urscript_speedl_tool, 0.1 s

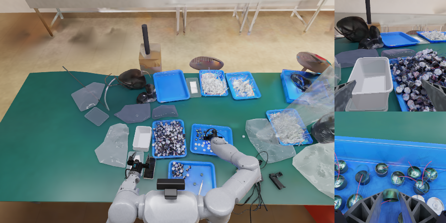R 327 1344 677, 2 71 70, 100 0 -2, 18. L -183 1181 457, 17 26 95, 99 -2 -17, 83. Camera 1368, -1 83 56, 100 1 0

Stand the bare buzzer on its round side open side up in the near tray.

speedl(in_tool([0.008, -0.031, -0.135, 0.10, -0.33, -0.09]), a=5) # right
rq_move(218) # right
speedl(in_tool([0.000, 0.000, 0.000, 0.00, 0.00, 0.00]), a=5) # left
rq_move(0) # left
